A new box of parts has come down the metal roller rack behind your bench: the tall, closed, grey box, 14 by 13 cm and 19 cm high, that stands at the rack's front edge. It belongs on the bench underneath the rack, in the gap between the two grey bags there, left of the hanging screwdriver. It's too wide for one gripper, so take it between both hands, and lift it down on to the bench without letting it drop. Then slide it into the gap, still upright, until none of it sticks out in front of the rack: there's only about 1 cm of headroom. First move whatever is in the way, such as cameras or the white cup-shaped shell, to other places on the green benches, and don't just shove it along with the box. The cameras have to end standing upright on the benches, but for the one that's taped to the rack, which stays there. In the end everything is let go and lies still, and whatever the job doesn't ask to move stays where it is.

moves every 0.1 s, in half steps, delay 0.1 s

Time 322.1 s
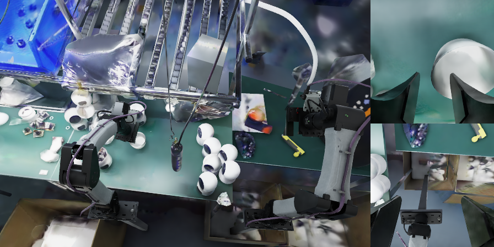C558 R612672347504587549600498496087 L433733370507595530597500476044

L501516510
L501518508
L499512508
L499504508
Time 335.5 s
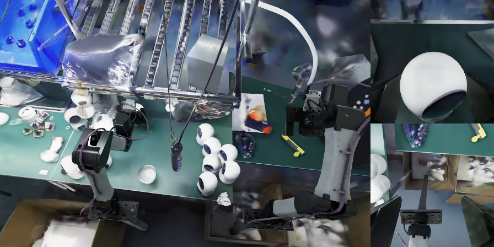C558 R612672347504587549600498496087 L438724412510515598599500489087

L498510500
L498506500
hold
hold
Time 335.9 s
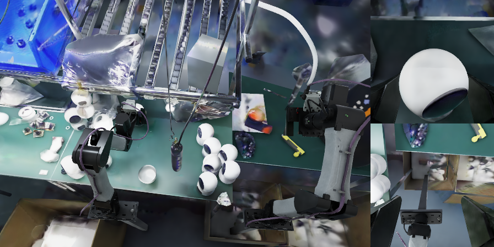C558 R612672347504587549600498496087 L438725411510517598599500490087

hold
hold
L500498500502500500460
L500498500502500500460
L502498500500500500460
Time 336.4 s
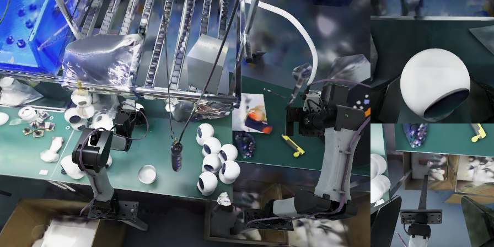C558 R612672347504587549600498496087 L437725411510517598599501490082

L502498500500500500460
L502498500500502500460
L502476484500504500490
L504452468500506500490
L513444439500516500490
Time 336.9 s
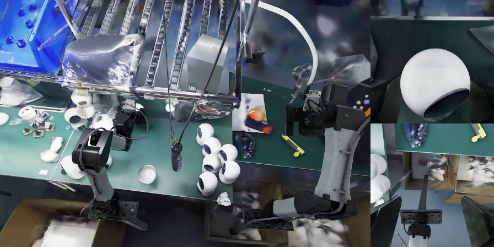C558 R612672347504587549600498496087 L437725411510518598599501489082

L520436418504524499490
L520438430508522497490
L528446431510528497490
L537454426510532497490
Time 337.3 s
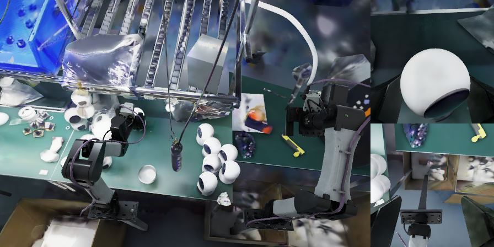C558 R612672347504587549600498496087 L439721401519521596598500480082

L535460422510532499490
L549456426512538498490
L558456430512542498490
L555460441512536498490
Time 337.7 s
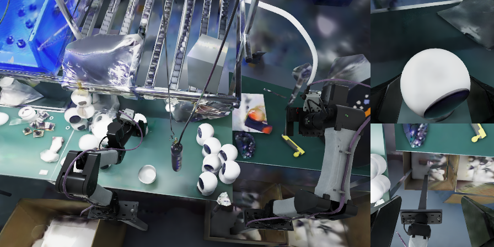C558 R612672347504587549600498496087 L444720390534522591594499465082

L563466438512538498490
L570470435510542497490
L567472441510538497490
L571470437510540497490
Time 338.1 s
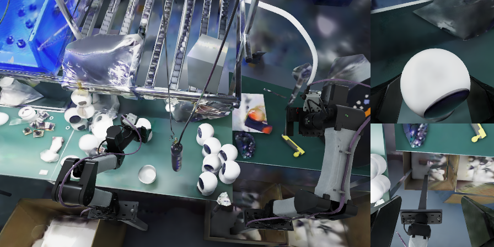C558 R612672347504587549600498496087 L453719382551522583585498448082

L574470434512542498490
L567472439510538497490
L571472439511540495490
L575474440511540495490
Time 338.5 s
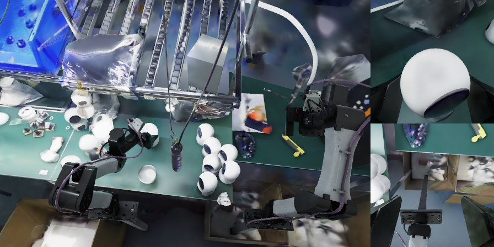C558 R612672347504587549600498496087 L461718375564521574576498435082

L570476445511536495490
L576476446510538497490
L578476448510538497490
L577476454509536495490
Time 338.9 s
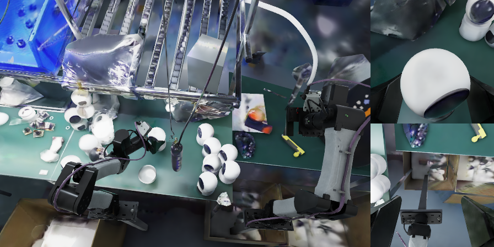C558 R612672347504587549600498496087 L473718368577520560562498421082

L581476459509538495490
L586474466509538495490
L583468469511536493490
L579472469511534493490
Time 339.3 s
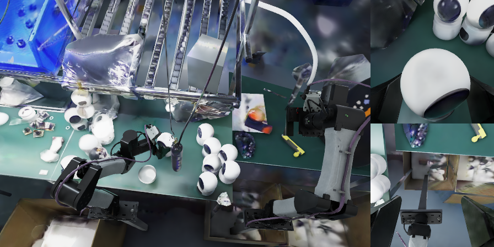C558 R612672347504587549600498496087 L483719362586521546548496412082

L571480472511532493490
L555478480513524494490
L540484488515518492490
L529484496518512488490
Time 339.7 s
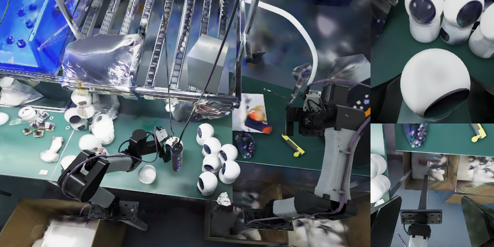C558 R612672347504587549600498496087 L493723358591524533535494407082

L524486499518510488490
L520486499516508488490
L517480496516508488490
L513486496514506490490
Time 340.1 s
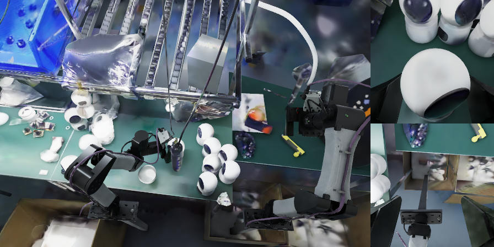C558 R612672347504587549600498496087 L494725358592521532533496406082

L509488493511504492490
L507494491511504493490
L505500491509504495490
L506504489507502495490
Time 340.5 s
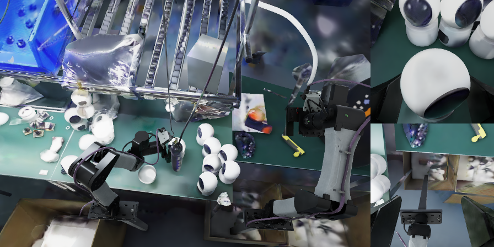C558 R612672347504587549600498496087 L495725359593519531532498405082

L504502486505502497490
L502502486
L502502488
L502502488
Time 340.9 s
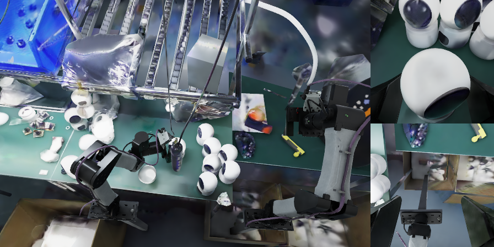C558 R612672347504587549600498496087 L495725359593517531532499405082

L502502488
L502502488
L502502488
L502502488
L503502490
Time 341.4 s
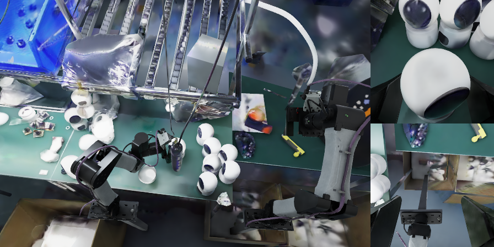C558 R612672347504587549600498496087 L495725359593516532532500405082

L503502492
L503502492
L501502494
L501502494
L501502494
L501502494
L501502494
L501502496
L501502496
L501502496
L501502496
L501502496
L501502496
R488496510510496501460 L501502496498502500514
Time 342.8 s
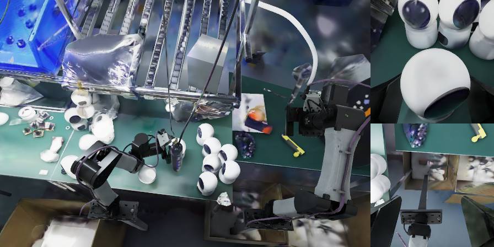C558 R612672347504587549600498496087 L495725358593516532532501405082

R475492521518492503460 L501502496498502500506
R468488528523490505460 L491474493498502500506
R463478531529490506460 L477446495
R463474531531490506460 L468424497
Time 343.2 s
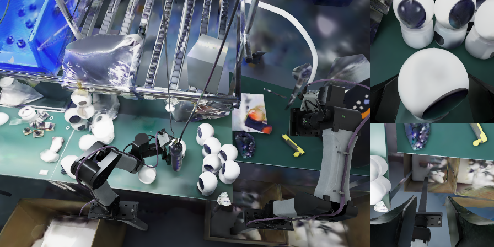C558 R609672350502585553600499499023 L496724356594517528529497404087

R463474533531492506477 L463412505504496501500
R463476535531490508500 L458418510502492502500
R465476535529492508500 L461426517499492504500
R460474537533490509500 L468418528494488499484
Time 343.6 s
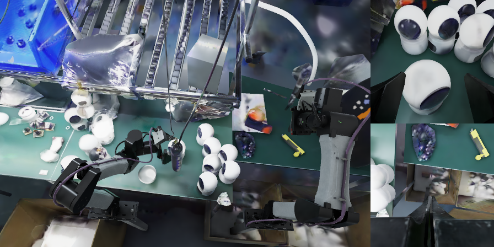C558 R606671353499580560600500503000 L492712353595515527527497404087

R456470540537488509500 L470416538489484494484
R451466544539486510500 L478416553478478487490
R451460548541486510500 L483416560472472482500
R451458550543486510500 L488416567469470477500
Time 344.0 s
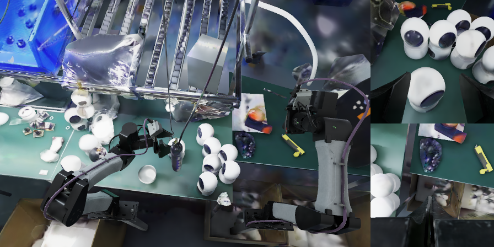C558 R600670358493571570600501509000 L490700355595514528530484406072

R451460550543486512500 L488414573467468475500
R451458548545486512500 L487412581465464475500
R449454549545486510500 L486416585463462475500
R449450549547486511500 L486422587461460474500
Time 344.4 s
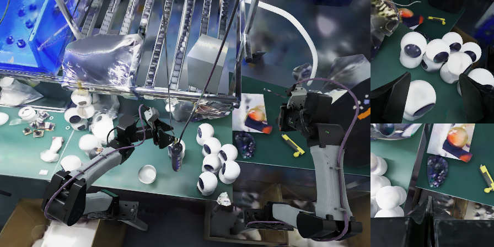C558 R595670362487562578599503515000 L491690359594509532533465412072

R449448549547486511500 L483424589461458474500
R451446548547486513500 L483424591461458474500
R451444546547484511500 L481420592463458475500
R447440547549484511500 L481420594463458475500
